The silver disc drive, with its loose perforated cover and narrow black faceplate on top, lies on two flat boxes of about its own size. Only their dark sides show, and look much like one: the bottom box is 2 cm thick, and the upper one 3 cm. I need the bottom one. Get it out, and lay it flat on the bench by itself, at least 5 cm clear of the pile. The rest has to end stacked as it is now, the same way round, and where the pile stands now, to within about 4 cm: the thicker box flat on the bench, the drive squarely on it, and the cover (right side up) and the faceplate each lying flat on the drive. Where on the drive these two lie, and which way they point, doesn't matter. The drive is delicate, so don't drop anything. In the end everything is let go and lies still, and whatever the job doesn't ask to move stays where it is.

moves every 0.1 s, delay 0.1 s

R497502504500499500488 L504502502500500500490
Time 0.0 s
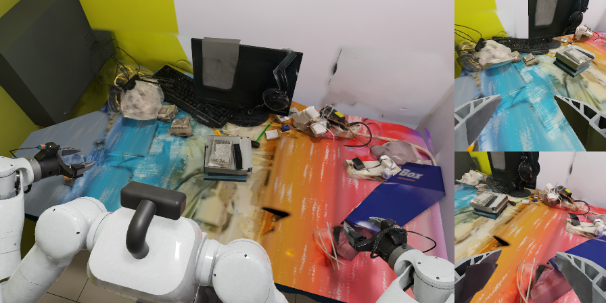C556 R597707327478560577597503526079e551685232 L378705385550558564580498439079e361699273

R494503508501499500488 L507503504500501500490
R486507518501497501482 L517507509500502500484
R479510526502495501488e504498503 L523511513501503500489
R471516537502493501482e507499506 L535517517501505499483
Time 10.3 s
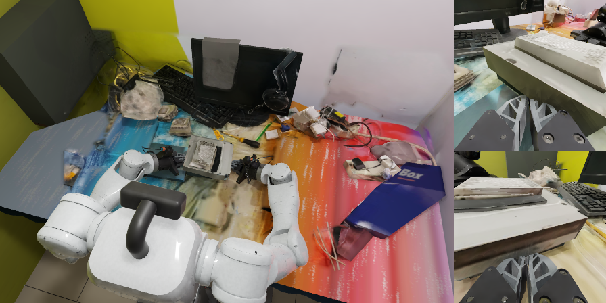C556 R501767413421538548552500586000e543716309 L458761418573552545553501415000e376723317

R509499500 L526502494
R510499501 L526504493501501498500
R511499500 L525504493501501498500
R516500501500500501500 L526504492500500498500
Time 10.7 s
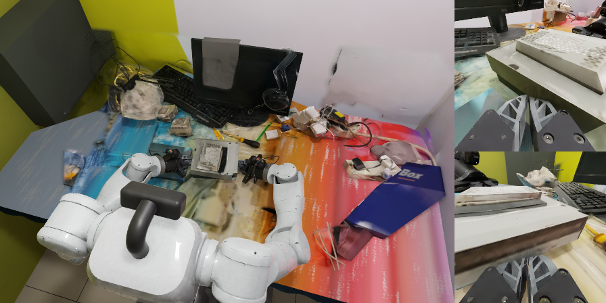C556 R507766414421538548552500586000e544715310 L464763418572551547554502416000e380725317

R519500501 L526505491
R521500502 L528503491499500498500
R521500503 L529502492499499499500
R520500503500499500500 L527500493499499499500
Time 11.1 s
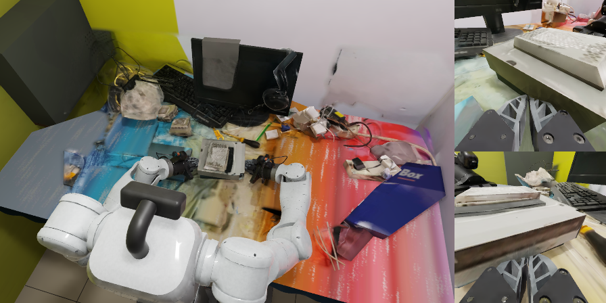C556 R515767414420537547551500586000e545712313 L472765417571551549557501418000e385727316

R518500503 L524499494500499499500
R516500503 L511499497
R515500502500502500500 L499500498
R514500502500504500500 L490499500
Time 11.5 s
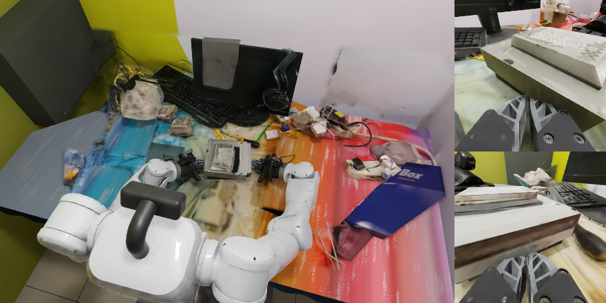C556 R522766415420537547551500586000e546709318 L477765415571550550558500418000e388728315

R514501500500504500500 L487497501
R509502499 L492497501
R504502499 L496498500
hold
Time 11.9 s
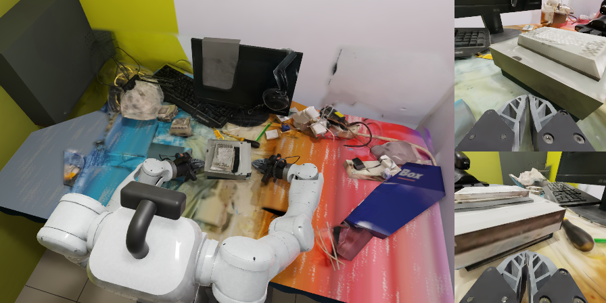C556 R526766415422537550554500584000e546708318 L474765415571550550558500418000e387728315

hold
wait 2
R503498498 L498497498
R506495497 L495494496
R512487493500501500514 L489486493500500500514
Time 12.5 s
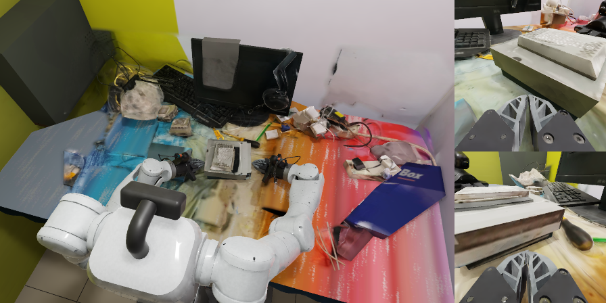C556 R527765414422537550554500584000e548708316 L473763414571550550557500418000e385727313

R516480489500501500508 L485480490500500500508
R519471486500500499529 L482469489500500500529
R519465486500500499522 L482463488500500500523
R517459488501500499540 L484457490501499500540
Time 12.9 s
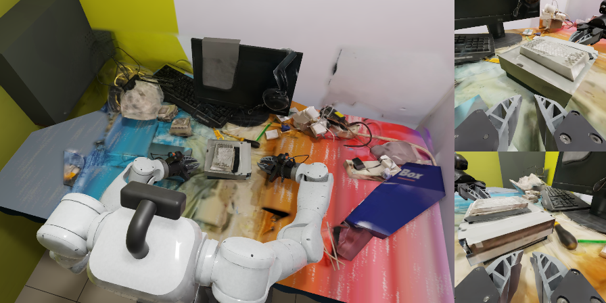C556 R534754410422537551555500584029e554708309 L466752410571550549557499418030e380725310

R515459489500499500528 L487457491501499500528
R511463491500499500537e519486485 L490461493501500500536
R509467494500500499524e518485487 L492466496501500500524
R505480495500500498513 L495477498501500500513
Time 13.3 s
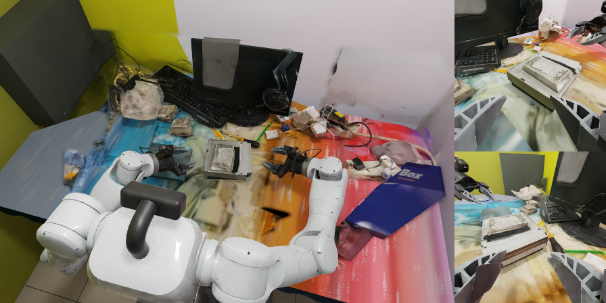C556 R539740407422536551555501584071e559705303 L462739407571550550558500418071e376723308

R502487498 L497484499
R500495499 L499493500
L500497501
hold
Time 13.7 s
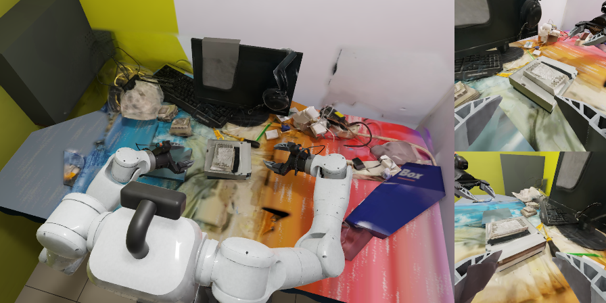C556 R540735406422537551554500584078e562703301 L461733406571550550558500418078e375723309

hold
hold
hold
hold
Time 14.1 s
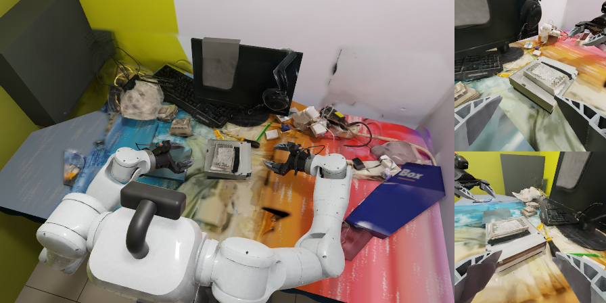C556 R540735406422537551554500584078e562703301 L461733406571550550558500418078e375723309

hold
hold
hold
hold
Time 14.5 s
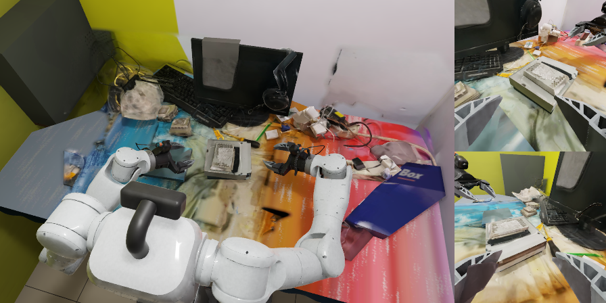C556 R540735406422537551555500584078e562703301 L461733407571550550558500418078e375723309

hold
hold
hold
hold
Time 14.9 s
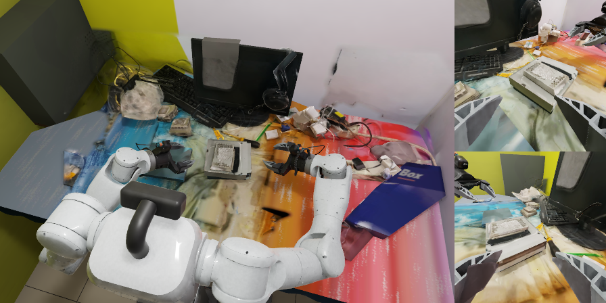C556 R540735406422537551555500584078e562703301 L461733406571550550558500418078e375723309

done
